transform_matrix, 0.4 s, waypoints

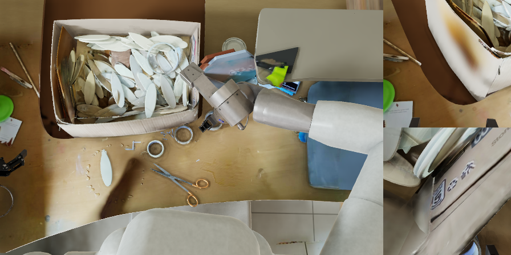R 373 -65 38, 10 10 -99, 65 -76 -1, 63. L 262 444 143, 75 -31 -58, -38 -92 -1, 70. Camera 104 -7 1080, 23 0 -97, 2 -100 0
right matrix: 0.756 0.647 0.103 0.373 0.640 -0.763 0.096 -0.065 0.141 -0.007 -0.990 0.038; gripper: 0.063
left matrix: 0.536 -0.381 0.754 0.262 -0.225 -0.925 -0.307 0.444 0.814 -0.005 -0.581 0.143; gripper: 0.070

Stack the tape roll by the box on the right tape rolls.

right matrix: 0.755 0.648 0.103 0.371 0.640 -0.762 0.097 -0.064 0.141 -0.007 -0.990 0.057; gripper: 0.065
